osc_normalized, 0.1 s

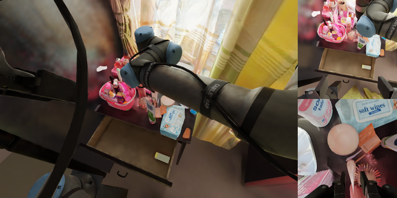R 524 119 129, -5 -8 -100, -88 47 0, 30. L 174 211 512, 42 -1 -91, -2 -100 0, 88. Camera 57 11 696, 56 18 -81, 18 -98 -10

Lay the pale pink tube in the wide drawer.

[0.000, -0.001, -0.037, 0.000, 0.000, 0.000, 0.31, 0.000, 0.000, 0.000, 0.000, 0.000, 0.000, -1.00]
